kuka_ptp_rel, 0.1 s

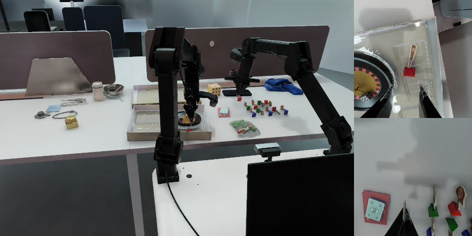R joints 22 137 134 -80 -4 26, 451 -100 70, 4 11 -99, -7 -99 -12, 1. L joints -27 91 68 -68 1 82, 238 176 80, -9 -2 -100, -94 32 8, 34. Camera -619 366 559, 87 -13 -48, -15 -99 0

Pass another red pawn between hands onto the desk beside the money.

R: PTP_REL {A1 0.34, A2 1.39, A3 2.04, A4 -1.38, A5 0.98, A6 -0.72}
R: GRIP(0.0)
L: PTP_REL {A1 -0.09, A2 -0.60, A3 -1.20, A4 1.10, A5 -0.60, A6 1.90}
